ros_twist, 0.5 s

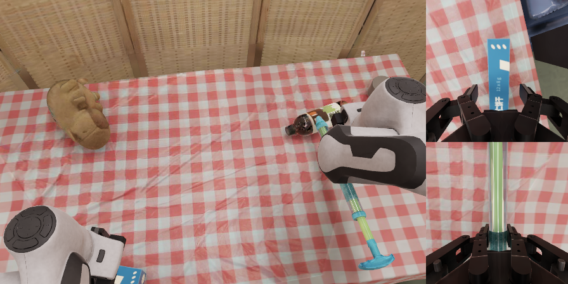R 438 -343 121, 0 0 -100, 1 -100 0, 26. L 295 248 98, 0 -1 -100, -96 29 0, 66. Camera 131 19 891, 49 -7 -87, -13 -99 0

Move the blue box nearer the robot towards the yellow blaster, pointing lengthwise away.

right_twist: {linear: {x: -0.001, y: 0.000, z: 0.000}, angular: {x: 0.00, y: 0.00, z: 0.00}}
right_gripper: {position: 0.000}
left_twist: {linear: {x: -0.005, y: -0.001, z: -0.104}, angular: {x: 0.01, y: 0.01, z: 0.02}}
left_gripper: {position: 0.066}
